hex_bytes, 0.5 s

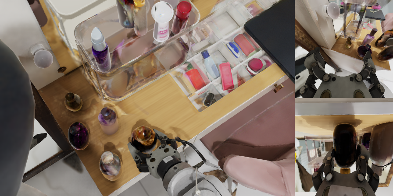R -10 887 227, -49 56 67, -81 -1 -59, 67. L -287 826 268, 57 24 79, 82 -3 -57, 121. Camera 953, 0 93 36, 100 0 0

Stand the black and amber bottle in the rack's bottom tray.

75280078C800803802C84800800800800800800000
